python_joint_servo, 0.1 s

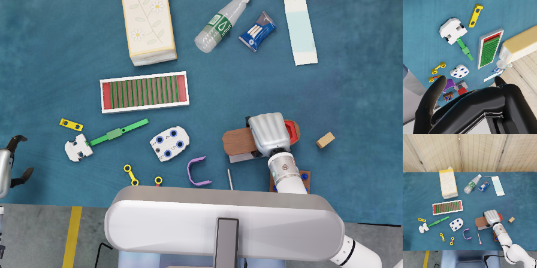R joints 19 -107 51 -114 -14 53 -115, 391 -124 99, -12 48 -87, 97 22 -1, 57, tips -27 94 124, -41 139 140, -43 79 92, -54 79 74, -68 84 61. L joints -4 -69 -2 -90 85 86 7, 321 419 184, 42 -62 -67, 88 10 46, 65, tips 36 81 129, 53 140 138, 49 78 87, 63 78 74, 72 83 55. Camera 209 1 1117, 19 1 -98, 3 -100 0
right.servo_j([0.335, -1.871, 0.891, -1.982, -0.249, 0.933, -2.011])
right.gripper.move(0.057)
right.move_thumb(-0.027, 0.094, 0.124)
right.move_index(-0.041, 0.139, 0.140)
right.move_middle(-0.043, 0.079, 0.092)
right.move_ring(-0.054, 0.079, 0.074)
right.move_little(-0.068, 0.084, 0.061)
left.servo_j([-0.077, -1.203, -0.034, -1.570, 1.487, 1.509, 0.129])
left.gripper.move(0.065)
left.move_thumb(0.036, 0.081, 0.129)
left.move_index(0.053, 0.140, 0.138)
left.move_middle(0.049, 0.078, 0.087)
left.move_ring(0.063, 0.078, 0.074)
left.move_little(0.072, 0.083, 0.055)

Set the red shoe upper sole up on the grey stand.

right.servo_j([0.329, -1.872, 0.889, -1.976, -0.257, 0.921, -2.007])
right.gripper.move(0.033)
left.gripper.move(0.071)
left.move_index(0.053, 0.139, 0.138)
